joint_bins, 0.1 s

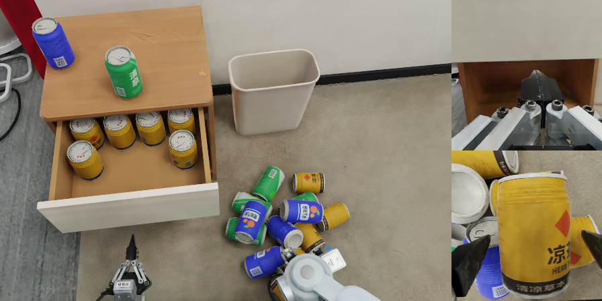R joints -67 53 -7 107 108 27 71, 314 -231 99, 25 -13 -96, -94 -29 -20, 89. L joints 83 -64 0 -85 -7 -44 -27, 424 163 269, 98 -14 16, -14 -99 1, 0. Camera 86 1 1193, 50 -9 -86, -17 -98 0

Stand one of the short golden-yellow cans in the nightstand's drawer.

128 128 128 127 128 128 128 210 129 127 128 128 131 128 127 0
